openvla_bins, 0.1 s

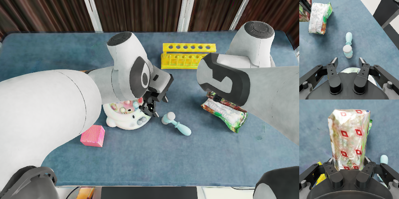R 265 -34 824, 1 41 91, -48 80 -36, 76. L 39 27 809, 36 56 74, -51 79 -35, 59. Camera 862, -1 -41 -91

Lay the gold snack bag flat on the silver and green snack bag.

132 130 128 128 134 141 106 127 128 128 128 128 128 177
